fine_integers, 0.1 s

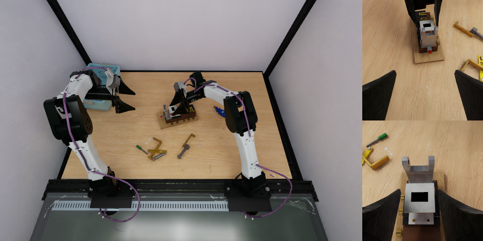R 389 40 97, -29 92 -25, 96 28 -7, 56. L 374 226 193, 13 -96 -24, -99 -14 2, 89. Camera -119 -3 849, 50 0 -86, 0 -100 0
38852,3993,9732,-11808,-14928,-8321,5613,37405,22550,19345,15111,-12902,11565,8920

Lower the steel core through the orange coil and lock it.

38742,2803,10108,-11813,-14931,-8184,5672,37392,22544,19354,15102,-12905,11577,8920
